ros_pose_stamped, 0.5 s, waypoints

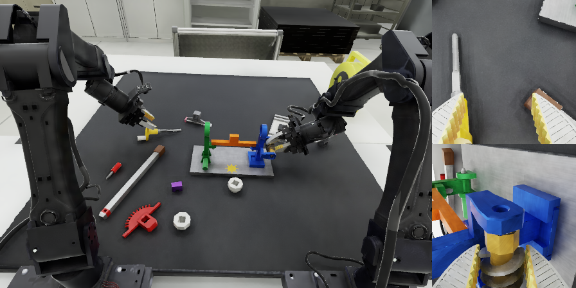R 364 -135 75, 0 86 -50, 0 -50 -86, 27. L 432 240 96, 19 -64 -74, -95 -32 3, 43. Camera -155 38 522, 76 -1 -65, 2 -100 4
right_pose: {position: {x: 0.3638, y: -0.1348, z: 0.0748}, orientation: {x: -0.867, y: 0.000, z: 0.001, w: 0.498}}
right_gripper: {position: 0.0269}
left_pose: {position: {x: 0.4316, y: 0.2402, z: 0.0958}, orientation: {x: 0.762, y: -0.539, z: 0.282, w: 0.221}}
left_gripper: {position: 0.0432}

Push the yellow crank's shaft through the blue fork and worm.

right_pose: {position: {x: 0.3637, y: -0.1354, z: 0.0751}, orientation: {x: -0.865, y: 0.003, z: 0.002, w: 0.501}}
right_gripper: {position: 0.0000}
left_pose: {position: {x: 0.4449, y: 0.2725, z: 0.0798}, orientation: {x: 0.810, y: -0.508, z: 0.241, w: 0.166}}
left_gripper: {position: 0.0442}
